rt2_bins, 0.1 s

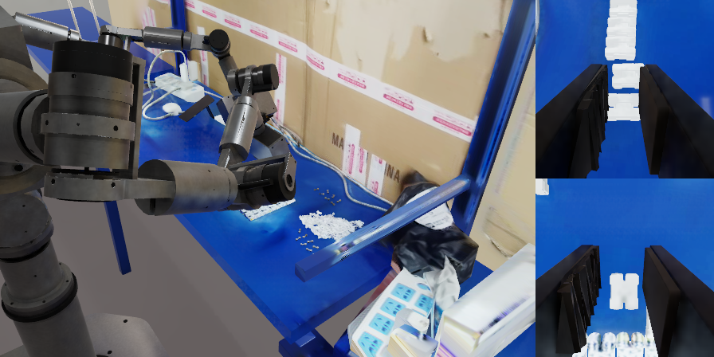R 508 -71 16, 38 0 -93, 1 -100 0, 27. L 565 61 20, 4 -65 -76, -100 -2 -4, 19. Camera -76 -838 647, 49 68 -55, 81 -58 0

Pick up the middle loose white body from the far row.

0 128 128 128 128 128 128 218 128 128 128 129 129 129 142
